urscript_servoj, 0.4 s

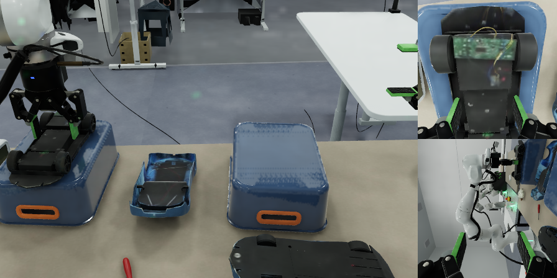R joints -33 18 16 -108 76 77 -34, 569 -315 304, 2 100 0, -1 0 -100, 76. L joints -39 31 42 -87 -23 110 15, 677 324 128, 1 -1 -100, -10 -100 1, 76. Camera -85 34 571, 86 -3 -52, -4 -100 0
servoj([-0.5788, 0.3090, 0.2742, -1.8908, 1.3334, 1.3479, -0.5895]) # right
rq_move(38) # right
servoj([-0.6746, 0.5493, 0.7302, -1.5184, -0.4073, 1.9118, 0.2543]) # left
rq_move(37) # left

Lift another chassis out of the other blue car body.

rq_move(37) # right
servoj([-0.7184, 0.4711, 0.7239, -1.5004, -0.3290, 1.8323, 0.2680]) # left
